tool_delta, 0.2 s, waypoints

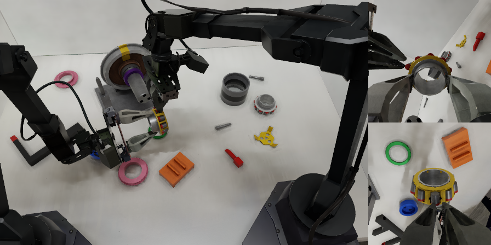R -71 516 405, -12 96 -25, 37 -19 -91, 5. L -94 574 387, 92 1 39, 18 87 -46, 50. Camera 715, -1 83 56, 100 1 0

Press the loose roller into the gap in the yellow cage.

R503497498491499501499 L500500500500500500457
